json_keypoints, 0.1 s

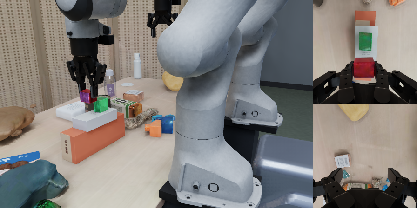R 376 -298 300, 0 0 -100, -100 6 0, 85. L 356 221 190, 0 0 -100, -100 4 0, 35. Camera -192 812 424, 45 -83 -33, -88 -48 0
{"right": {"points": [376.8, -297.7, 420.3, 428.7, -300.7, 300.2, 324.3, -294.4, 300.5]}, "left": {"points": [356.3, 221.1, 309.8, 328.2, 222.1, 190.0, 383.5, 220.0, 189.7]}}

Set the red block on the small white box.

{"right": {"points": [376.9, -297.8, 420.5, 429.0, -300.7, 300.3, 324.2, -294.5, 300.6]}, "left": {"points": [352.0, 224.4, 297.4, 341.6, 225.1, 177.4, 361.7, 223.9, 177.3]}}
